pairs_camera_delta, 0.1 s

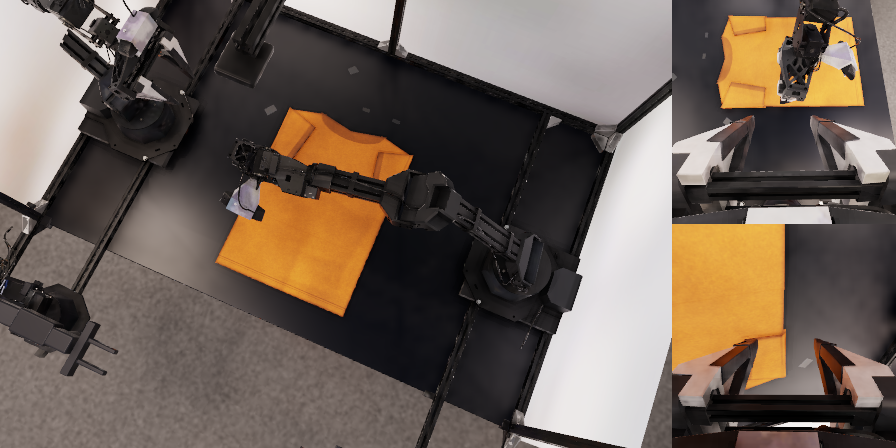R -167 -137 1278, -13 -10 99, -89 -43 -16, 55. L -290 -256 1051, 64 46 61, -40 88 -24, 55. Camera 1281, 0 -25 -97

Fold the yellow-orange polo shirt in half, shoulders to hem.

R: position x=-4 y=+6 z=+21 rotation rx=-0.2 ry=-0.2 rz=+0.7 grip=+1 | L: position x=+0 y=+1 z=+0 rotation rx=+0.0 ry=-0.1 rz=-0.1 grip=+1
